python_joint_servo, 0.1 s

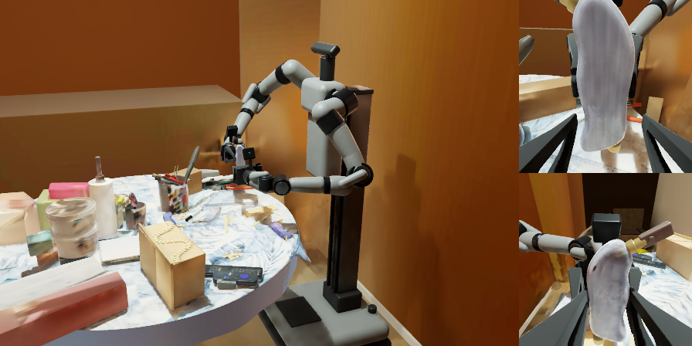R joints -37 56 -70 -101 50 -34 -48, 357 4 214, -4 100 0, 100 4 0, 39. L joints 19 39 -6 -127 26 2 -70, 351 12 173, 2 -100 -1, -100 -2 2, 66. Camera 908 1767 825, -32 -88 -34, -94 34 0
right.servo_j([-0.653, 0.984, -1.223, -1.767, 0.867, -0.590, -0.839])
right.gripper.move(0.039)
left.servo_j([0.336, 0.689, -0.107, -2.224, 0.448, 0.040, -1.225])
left.gripper.move(0.066)

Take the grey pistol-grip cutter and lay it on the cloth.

right.gripper.move(0.000)
left.servo_j([0.329, 0.681, -0.099, -2.230, 0.447, 0.041, -1.209])
left.gripper.move(0.067)
